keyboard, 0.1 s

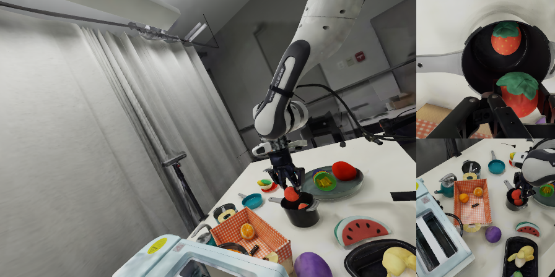R 175 348 592, -12 99 -9, 55 0 -83, 40. Camera 469, -3 6 100, 90 44 0

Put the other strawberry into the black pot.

> f2 x40
